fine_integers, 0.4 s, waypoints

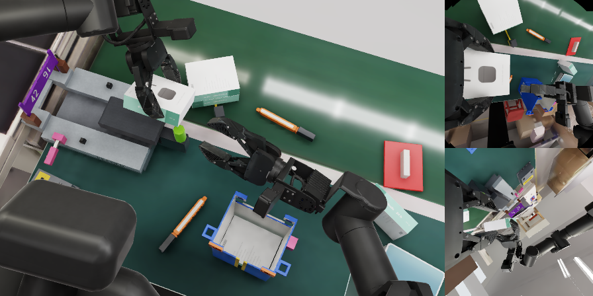R 397 -63 244, 18 98 -2, 61 -10 79, 55. L 432 41 216, -41 -47 -78, -89 0 46, 98. Camera 51 -217 1200, 32 11 -94, 34 -94 0
39652,-6324,24410,-8378,-18501,-19359,5499,43228,4110,21596,18456,-16361,117,9764

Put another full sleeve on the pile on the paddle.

40383,-3324,24211,-7228,-18884,-19577,5388,41661,4385,22083,17916,-16458,-339,9328
